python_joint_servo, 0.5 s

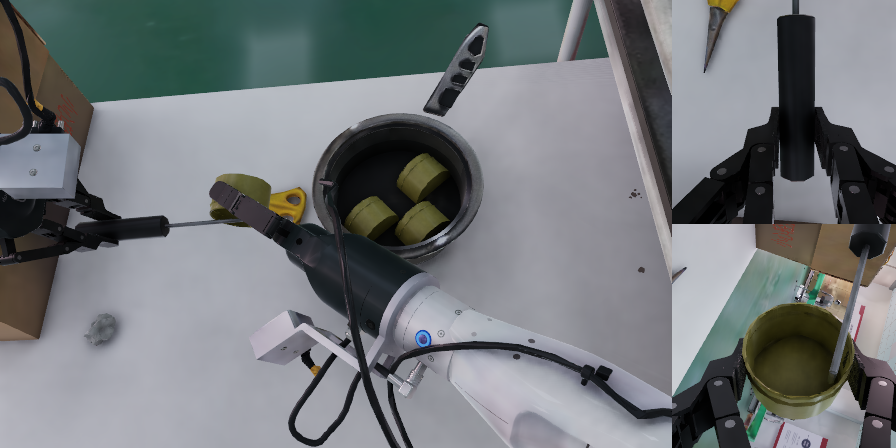R joints 40 -84 -41 66 -60 -19 -132, 441 212 178, 57 79 -22, -11 34 93, 61. L joints -101 22 73 -72 84 76 -7, 396 346 197, 18 -27 -95, -98 -8 -17, 22. Camera 149 -2 701, 44 17 -88, 8 -99 -15
right.servo_j([0.692, -1.461, -0.711, 1.156, -1.049, -0.331, -2.302])
right.gripper.move(0.061)
left.servo_j([-1.755, 0.387, 1.273, -1.253, 1.465, 1.324, -0.127])
left.gripper.move(0.022)

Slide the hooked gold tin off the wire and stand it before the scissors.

right.servo_j([0.713, -1.470, -0.742, 1.144, -0.979, -0.282, -2.359])
right.gripper.move(0.050)
left.gripper.move(0.011)
